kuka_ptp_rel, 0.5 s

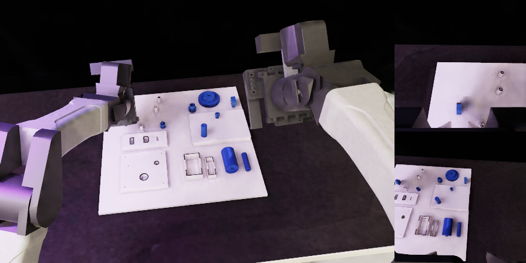R joints -1 72 70 -43 -1 1, 328 -249 222, 71 1 -70, -1 -100 -2, 73. L joints -24 134 104 -11 -15 -13, 565 39 59, 78 -6 -62, -7 -100 0, 24. Camera -128 -10 731, 67 -14 -73, -21 -98 -1

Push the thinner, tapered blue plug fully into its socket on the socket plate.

L: PTP_REL {A1 0.96, A2 5.57, A3 7.49, A4 -1.63, A5 0.49, A6 0.08}
